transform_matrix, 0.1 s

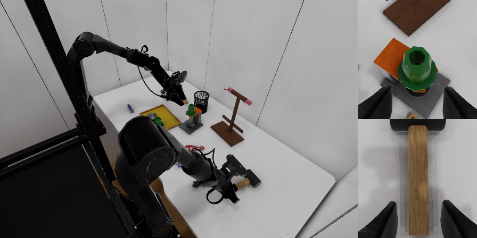R 275 -349 62, 58 -10 -81, -17 -99 1, 36. L 375 52 166, 39 -51 -76, -79 -61 0, 40. Camera -83 -512 696, 46 59 -67, 79 -61 0
right matrix: 0.799 -0.169 0.577 0.275 -0.134 -0.986 -0.103 -0.349 0.586 0.006 -0.810 0.062; gripper: 0.036
left matrix: 0.462 -0.794 0.395 0.375 -0.608 -0.607 -0.511 0.052 0.646 -0.004 -0.763 0.166; gripper: 0.040

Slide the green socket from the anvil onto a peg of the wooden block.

right matrix: 0.800 -0.168 0.576 0.275 -0.132 -0.986 -0.105 -0.349 0.585 0.007 -0.811 0.062; gripper: 0.037
left matrix: 0.465 -0.787 0.406 0.380 -0.595 -0.617 -0.515 0.047 0.655 -0.003 -0.755 0.166; gripper: 0.039
